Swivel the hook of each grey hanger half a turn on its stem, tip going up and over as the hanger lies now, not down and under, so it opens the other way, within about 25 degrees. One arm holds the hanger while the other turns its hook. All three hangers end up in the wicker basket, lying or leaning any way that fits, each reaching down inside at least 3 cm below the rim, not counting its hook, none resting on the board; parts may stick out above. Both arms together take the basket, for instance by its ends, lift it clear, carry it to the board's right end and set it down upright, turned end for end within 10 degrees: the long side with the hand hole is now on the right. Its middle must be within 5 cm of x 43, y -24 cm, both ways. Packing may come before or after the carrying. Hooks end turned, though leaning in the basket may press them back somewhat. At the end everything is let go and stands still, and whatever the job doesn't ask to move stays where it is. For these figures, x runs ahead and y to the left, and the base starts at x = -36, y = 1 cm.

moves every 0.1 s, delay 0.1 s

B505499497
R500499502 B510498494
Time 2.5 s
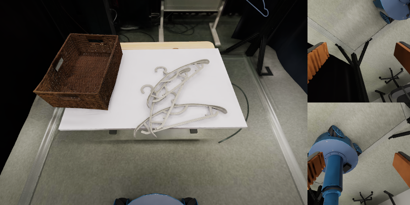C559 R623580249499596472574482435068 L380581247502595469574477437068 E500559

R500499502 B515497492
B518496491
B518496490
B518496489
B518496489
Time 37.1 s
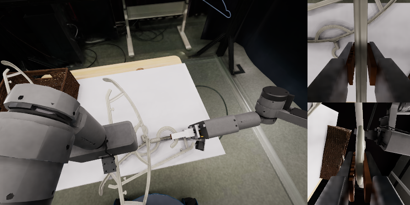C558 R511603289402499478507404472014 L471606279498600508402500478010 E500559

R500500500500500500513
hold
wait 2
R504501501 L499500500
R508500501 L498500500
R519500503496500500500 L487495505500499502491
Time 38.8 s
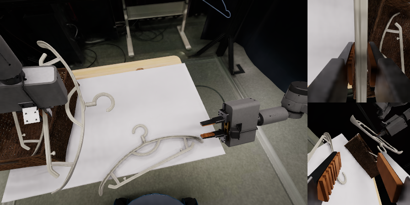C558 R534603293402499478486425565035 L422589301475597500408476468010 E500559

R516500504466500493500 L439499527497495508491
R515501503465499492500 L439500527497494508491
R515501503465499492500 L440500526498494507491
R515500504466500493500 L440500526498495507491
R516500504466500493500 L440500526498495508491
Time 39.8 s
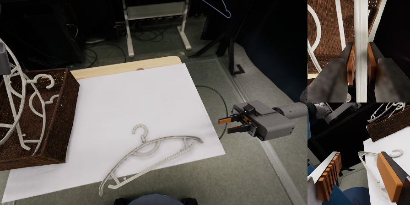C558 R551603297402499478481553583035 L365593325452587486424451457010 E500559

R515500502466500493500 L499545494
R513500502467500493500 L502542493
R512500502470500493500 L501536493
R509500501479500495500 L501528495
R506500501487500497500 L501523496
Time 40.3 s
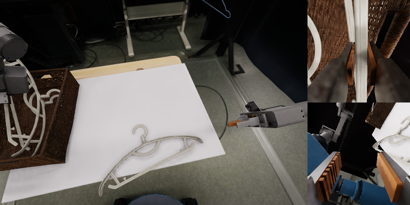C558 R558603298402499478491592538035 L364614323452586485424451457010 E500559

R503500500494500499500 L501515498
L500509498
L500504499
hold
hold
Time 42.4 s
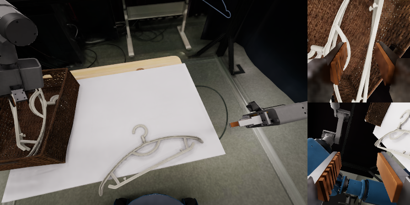C558 R559603298402499478493595530035 L388605317462590478436457436028 E500559

L563485477503478493500
L564490477503478492500
L563494477503477492500
L563502477504477493500
L563508477504478493500
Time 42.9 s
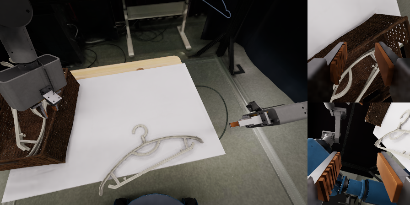C558 R559603298402499478493595530035 L419600306484595472463468413028 E500559

L563512477503478492500
L563513477503477492500
L563513477504477493500
L563513477504477493500
L563513477504478493500
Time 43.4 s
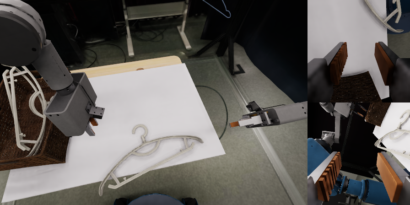C558 R559603298402499478493595530035 L456606294510597479507479403028 E500559

L562514477504478493500
L556512479503480493500
L550510481503483494500
L533507488502489497500
L518504493501495498500
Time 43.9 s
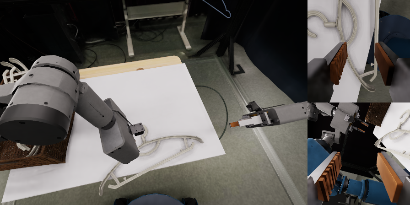C558 R559603298402499478493595530035 L485612283526596492540482410028 E500559

L507502497
L502501499
hold
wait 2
L503507497
L506513495501500499500
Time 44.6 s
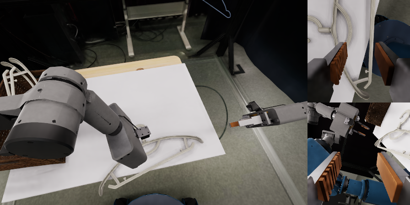C558 R559603298402499478493595530035 L488613282528596494543482412028 E500559

L512526491501500498500
L517537487501499498500
L518540485501500498500
L518539486502500498500
L515534491
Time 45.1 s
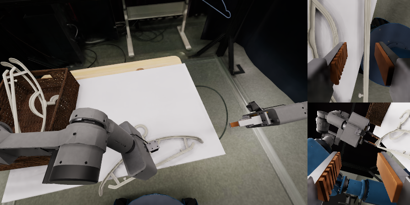C558 R559603298402499478493595530035 L496630277531595497543483412028 E500559

L512530494
L508523497
L506517498
L504510500
L502505499
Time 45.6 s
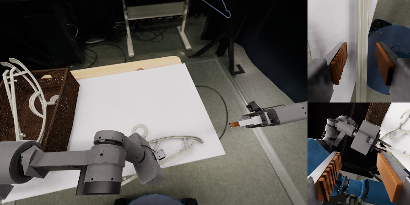C558 R559603298402499478493595530035 L501642275531595497544483412028 E500559

hold
hold
hold
hold
L500500500500500499472
L500500500500500499472
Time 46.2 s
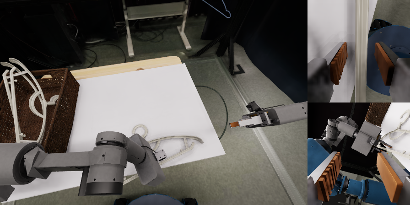C558 R559603298402499478493595530035 L501643275532595497544483412019 E500559

L500500500500500500491
L500500500500500500491
L500500500500500500491
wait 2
L500495500
L500490500
L500476500
L500464500
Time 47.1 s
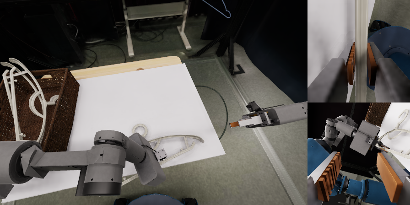C558 R559603298402499478493595530035 L502639275532595497543483412010 E500559

L496462502502507501491
L492463502503513502491
L486471503504522504491
L481480504506530505491
L478485503507534506491
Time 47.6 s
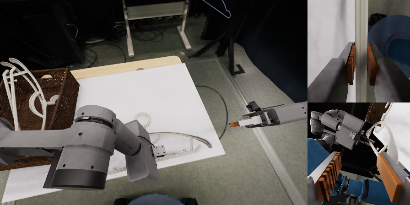C558 R559603298402499478493595530035 L497622275527596494518489402010 E500559

L478486504507535506491
R494500499 L478487504507535506491
R488500498 L477487504507536506491
R475500495 L477487504508536507491
R463501493 L478487504508535507491
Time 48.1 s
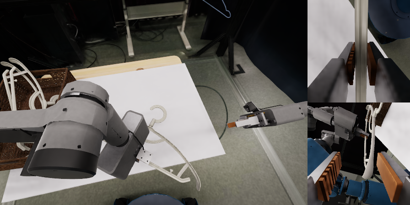C558 R555603297402499478493595530035 L485615277511599494452501412010 E500559

R455500491 L478487504507536506491
R451500490 L478486504507536506491
R453500490 L479487504507533506491
R457500491 L480488504507531505491
R470500494 L486492504505522504491
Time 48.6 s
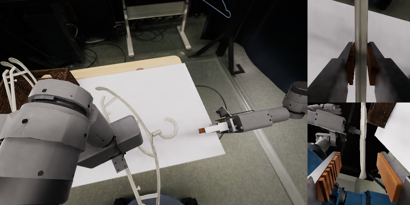C558 R532603293402499479493595530035 L474608279499600504408501462010 E500559

R482500496 L491495503503513503491
R492501498 L496498501501506501491
R498500499
hold
hold
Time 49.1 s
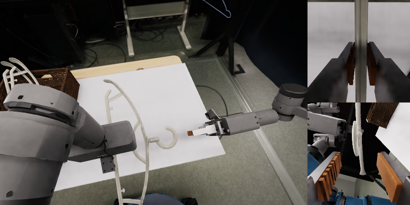C558 R525603291402499478492595530035 L470606279497600508402499478010 E500559

hold
R495501499
R491501499501500500500
R482500497503499501500
R475500496504499501500
R473499496504500501500
R475499496504500501500
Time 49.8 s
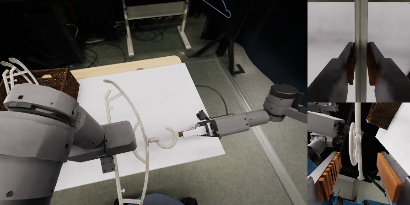C558 R517603290402499478492594534035 L470606279497600508402499478010 E500559

R483500497
R489500498501500501500
R495500499
hold
hold
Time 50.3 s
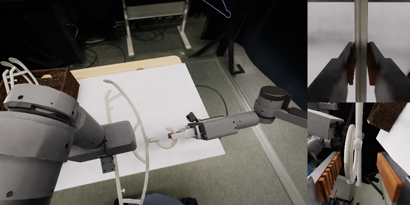C558 R510603289403499478490592537035 L470606279497600508402499478010 E500559

hold
R500500500500500500464
R500500500500500500464
R500501500500500500489
R500501500500500500494
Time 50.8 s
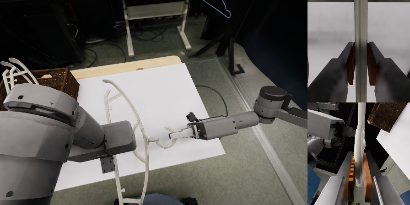C558 R510603289402499478490592537006 L470606279497600508402499478010 E500559

R500500500500500500494
R500500500500500500494
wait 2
R500500500501500500494
hold
R500500500513500503494
R500501500525500505494
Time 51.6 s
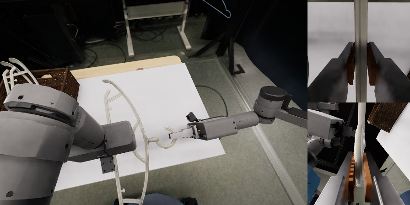C558 R510603289402499478489590541006 L470607279497600508403499478010 E500559

R500500500537500508494
R500500500548500511494
R500500500551500511494
R500500500552501511494
R500500500553501512494
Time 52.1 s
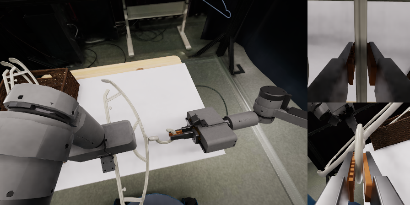C558 R510604289402499478478528594006 L470606280497600509403499477010 E500559

R500500499552500511494
R500499499552500511494
R500499500552500512494
R500499500552500512494
R500500499552500511494
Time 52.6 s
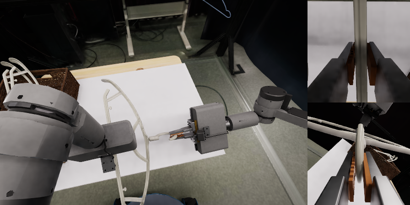C558 R510604289402499478485430570006 L471606280498600508403499478010 E500559

R500500499552500511494
R500499499552500512494
R500499500545500511494
R500499499538500509494
R500499499524500505494
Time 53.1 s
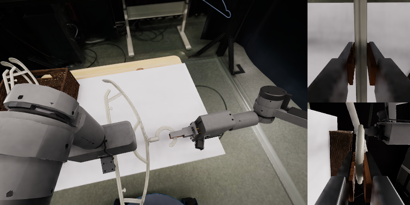C558 R510604289402499478505401484006 L471607279497600508402499479010 E500559

R500500500511500502494
R500500500505500501494
hold
hold
hold
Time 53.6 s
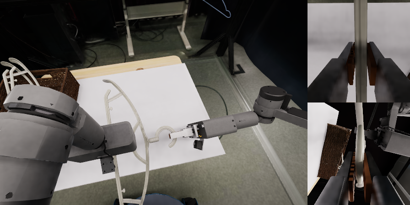C558 R510604289402499478508406468006 L471607279497600508402499479010 E500559

R500500500500500500530
R500500500500500500530
R500500500500500500513
R500500500
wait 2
R504500501 L499499500
R508500502 L498499500
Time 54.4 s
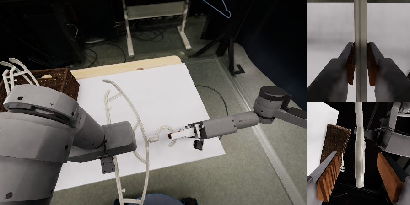C558 R510604289403499478508406468035 L470606279497600508402499478010 E500559

R516500503501499499500 L487495506500499502491
R522501504503497497500 L475490511499499504491
R516502502507492492500 L460483519498497505491
R508502499511488487500 L450478523497496507491
R503503501514485483500 L445476525497495508491
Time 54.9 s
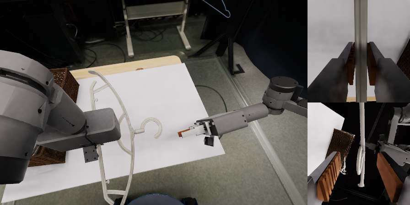C559 R518604290405509470503408461035 L457601285491599506403492476010 E500559

R500505504515484481500 L444476526497495508491
R502507510516486480500 L443478526497495507491
R506508515516487479500 L443480525497495507491
R510509521516489478500 L442486526496495508491
R512508526516491477500 L441492527496495508491
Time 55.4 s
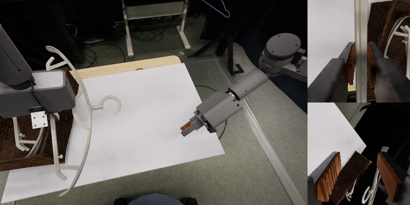C558 R521608295427552456485424436036 L427589299476597499408477470010 E500559

R515507532516493477500 L441497527497495508491
R517506536517494477500 L440499527497495509491
R518503539517496477500 L440500526497495509491
R519500541517497477500 L440500526497495508491
R519497541517499478500 L440500526497495508491
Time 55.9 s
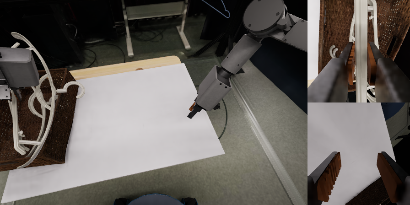C558 R530612314461588472467458415036 L396588313462592490415461465010 E500559

R519493541518501479500 L440500527497494509491
R519488541518502480500 L446504524497495508491
R519484541518503481500 L452507521497496507491
R516483533516503484500 L469520512498497505491
R513484527513503486500 L485532503499498503491
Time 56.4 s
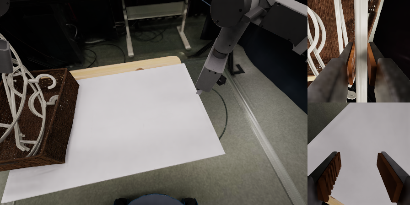C558 R540607334494600501457498410036 L368589325452586482424449461010 E500559

R508489517508502492500 L496537497
R502495507504501496500 L502539494
R502498503 L503534494
L503528494
L502520496
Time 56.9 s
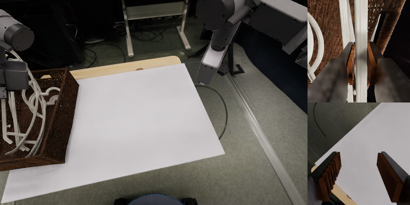C558 R544603342508599515455517412036 L366609324450584480426446460010 E500559

L501515497
L501508499
L500503500
hold
hold
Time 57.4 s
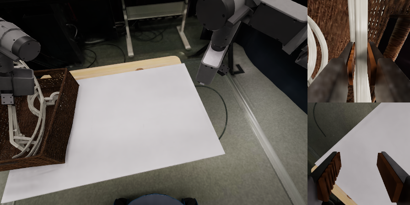C558 R544603342508599515455517412036 L367614323450584480425446461010 E500559

hold
hold
L500500500500500500527
L500500500500500500527
L500500500500500500512
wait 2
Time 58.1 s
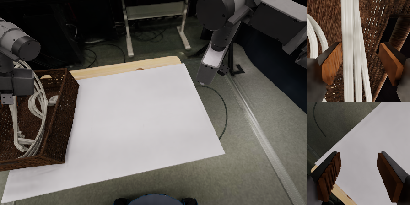C558 R544603342508599515455517412036 L367614323450584480425446461037 E500559

hold
L504494501
L507489502
L513479505
L519472507501499500500
L530473509507493500500
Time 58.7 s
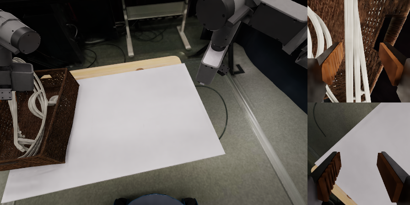C558 R544603342508599515455517412036 L370608324450584480426446460037 E500559

L537476510512487500500
L548482510517478499500
L556488509523471498500
L560490506523468496500
L560491503522467495500
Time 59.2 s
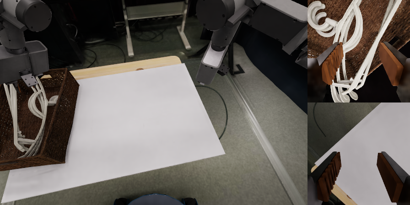C558 R544603342508599515455517412036 L394598329457590489451466420037 E500559

L561491499520466495500
L561491495519466494500
L561492490517464493500
L560493487515463493500
L558494483513463493500
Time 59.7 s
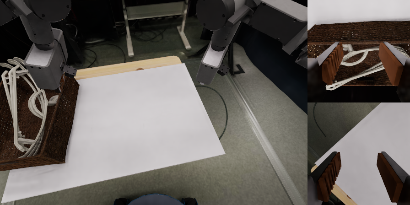C558 R544603342508599515455517412036 L422594328470595498508500400037 E500559

L557495479511463493500
L556496475509461493500
L555498471508460493500
L551500467506460494500
L549502464505460495500
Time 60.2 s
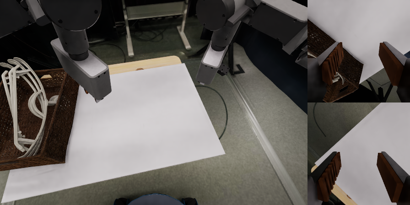C558 R544602342508599515455517412036 L455591314483599500581513443037 E500559

L546504460503459496500
L543505457502458497500
L539507454501458498500
L536509452500457499500
L532511449499457501500
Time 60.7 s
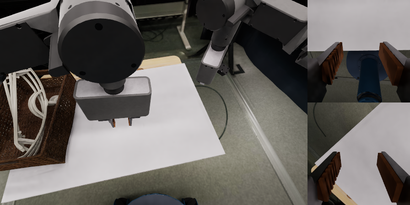C558 R544602342508599515455517412036 L478594292491599495597510523037 E500559

L528513447498457503500
L522513449498459504500
L518513452498462505500
L512509467498475504500
L506506480499486502500
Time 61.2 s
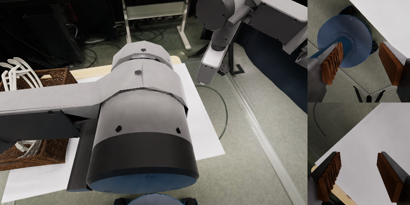C558 R544602342508599515455517412036 L491601266492599486554516583037 E500559

L502503490500493501500
L501501497
L500500500
hold
hold
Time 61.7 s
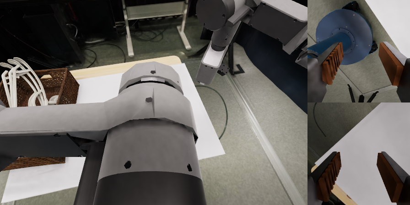C558 R544602342508599515455517412036 L492602263492599485545517588037 E500559

B503504506
B506507512
B509511517
B511514519
B511514520
B512514520
B512514520
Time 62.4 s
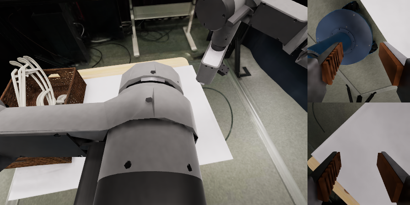C559 R543603338508599515455517412036 L492602258492599485545517588037 E500559

B512514520
B512514520
B512514521
B511514521
B511514521
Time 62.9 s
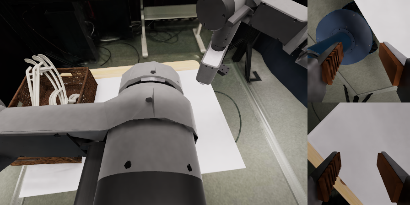C559 R543601338508599515455517412036 L492601259492599485545517588037 E500559

B511514520
B512514520
B512514520
B512514520
B512514521
